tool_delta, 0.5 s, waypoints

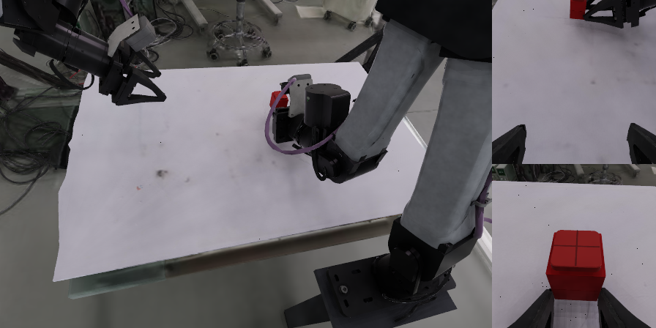R 129 424 446, -25 43 87, 96 -1 28, 30. L -135 337 404, 78 59 20, 30 -9 -95, 72. Camera 460, 9 82 57, 99 -11 0

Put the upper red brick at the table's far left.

R516432496578501465470 L509498550483507519501
